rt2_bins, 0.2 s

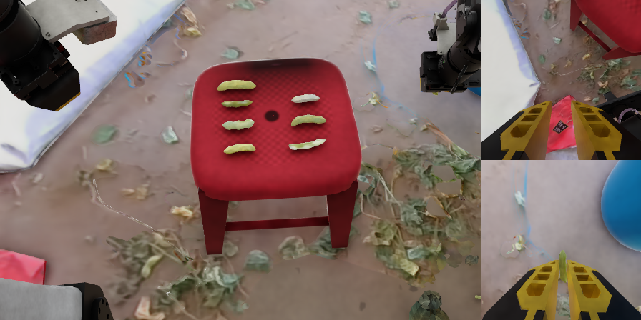R 605 -180 69, 40 7 -91, 21 -98 1, 10. L 245 328 338, 22 9 -97, -53 -82 -20, 27. Camera -24 7 687, 51 19 -84, 25 -97 -6

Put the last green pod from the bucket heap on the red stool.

0 115 135 149 125 129 150 236 128 128 128 128 128 128 179
